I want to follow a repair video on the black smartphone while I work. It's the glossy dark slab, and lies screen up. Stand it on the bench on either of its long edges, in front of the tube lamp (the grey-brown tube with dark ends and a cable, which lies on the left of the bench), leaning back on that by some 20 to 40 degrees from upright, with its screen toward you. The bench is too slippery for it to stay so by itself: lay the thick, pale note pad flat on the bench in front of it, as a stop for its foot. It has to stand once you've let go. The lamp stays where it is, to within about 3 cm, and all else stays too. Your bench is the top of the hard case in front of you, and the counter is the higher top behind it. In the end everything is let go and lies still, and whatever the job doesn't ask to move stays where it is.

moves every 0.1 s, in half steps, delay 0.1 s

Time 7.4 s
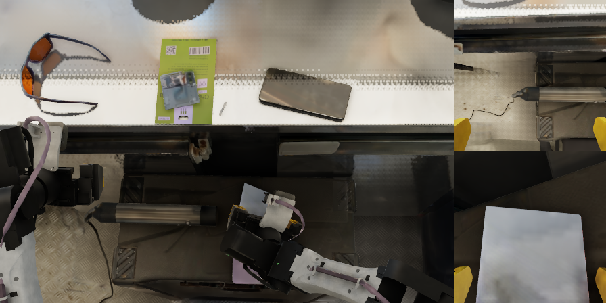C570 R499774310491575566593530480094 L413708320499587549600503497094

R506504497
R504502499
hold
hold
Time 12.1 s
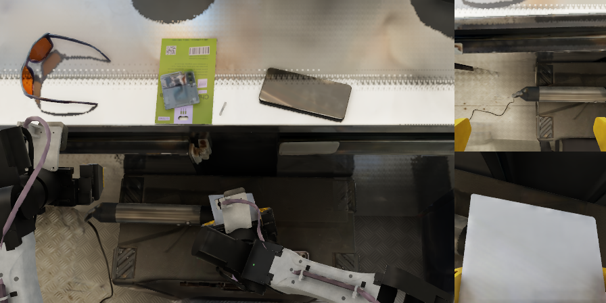C570 R485763306484579560596500527090 L413708320499587549600503497094

R456488452498436498490
R456490450497436496490
R455490446497436496490
R449490447498436498490
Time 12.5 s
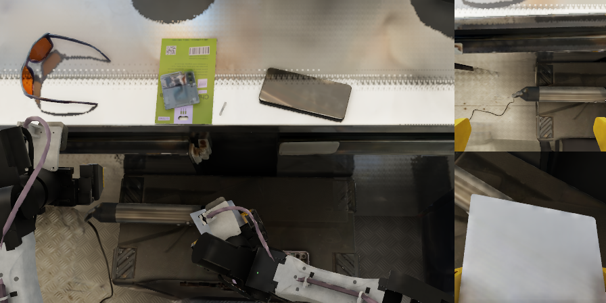C570 R478763300469579552585499552090 L413708320499587549600503497094

R447490449498434500490
R444494454498434500490
R441500457498434500490
R433506460498434500490
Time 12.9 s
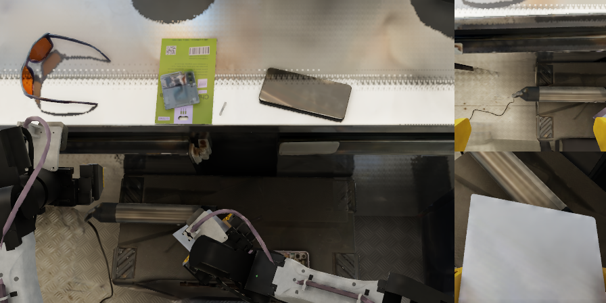C570 R470763295454580540565499576090 L413708320499587549600503497094

R426510464498434500490
R424510466498432502490
R422508466497432505490
R422504466497432505490
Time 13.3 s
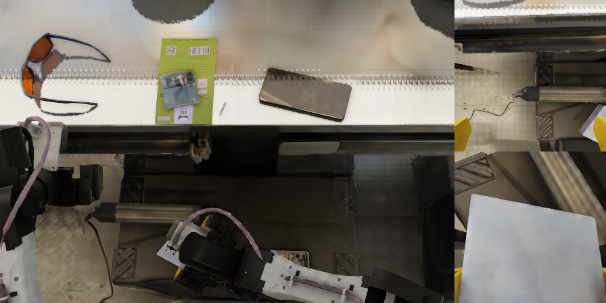C570 R461766291446581525540499592090 L413708320499587549600503497094

R424502468497434505490
R438518475497444505490
R450530483497454505490
R463538489496466503490
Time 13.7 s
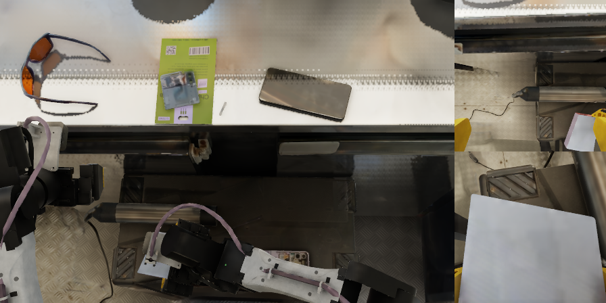C570 R451768288442580511518499598090 L413708320499587549600503497094

R472524493497474505490
R479516498497482507490
R480508502498486509490
R482508503496490509490
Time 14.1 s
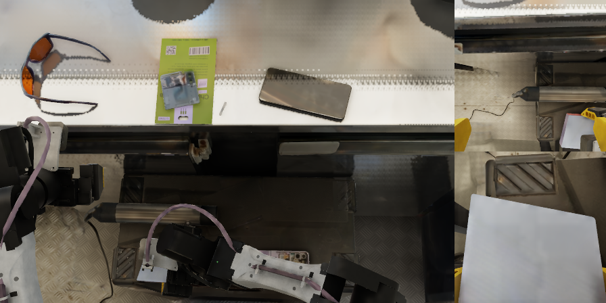C570 R449774288442581506509499600090 L413708320499587549600503497094

R486514503495492505490
R490510500495492505490
R490508500495492505490
R490508500495492507490
